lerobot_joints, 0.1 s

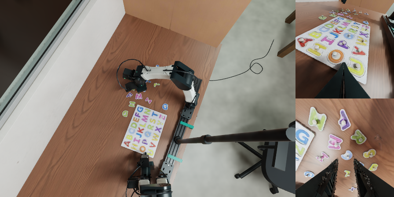R joints 6 111 78 -53 0 -38, 364 -221 73, 7 1 -100, 69 -72 4, 37. L joints 26 94 9 -12 62 89, 155 165 19, 34 -81 -47, -89 -44 13, 0. Camera 166 119 1115, 11 -27 -96, -92 -39 0
{"right_j1.pos": 5.7, "right_j2.pos": 110.8, "right_j3.pos": 77.7, "right_j4.pos": -53.3, "right_j5.pos": -0.2, "right_j6.pos": -38.1, "right_grip.pos": 40, "left_j1.pos": 25.5, "left_j2.pos": 93.8, "left_j3.pos": 8.6, "left_j4.pos": -11.9, "left_j5.pos": 61.8, "left_j6.pos": 88.9, "left_grip.pos": 0}

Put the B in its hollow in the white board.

{"right_j1.pos": 0.3, "right_j2.pos": 110.5, "right_j3.pos": 79.3, "right_j4.pos": -53.1, "right_j5.pos": 0.9, "right_j6.pos": -41.1, "right_grip.pos": 40, "left_j1.pos": 25.4, "left_j2.pos": 94.0, "left_j3.pos": 8.6, "left_j4.pos": -11.6, "left_j5.pos": 54.8, "left_j6.pos": 88.1, "left_grip.pos": 0}
